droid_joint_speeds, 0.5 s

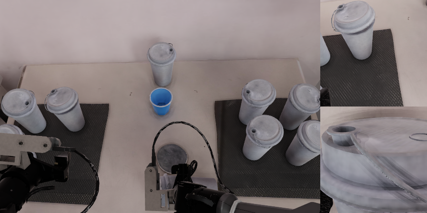R joints 60 98 -52 -28 42 -10, 216 -49 43, 34 4 -94, 94 0 35, 93. L joints -9 45 -41 1 40 -4, 250 251 239, 76 -10 -65, -12 -99 1, 93. Camera -2 -14 848, 52 2 -86, -1 -100 -3

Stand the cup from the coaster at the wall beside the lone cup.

[0.00, 0.01, -0.01, 0.00, 0.01, 0.01, 0.14, 0.00, 0.00, 0.00, 0.00, 0.00, 0.00, 0.00]
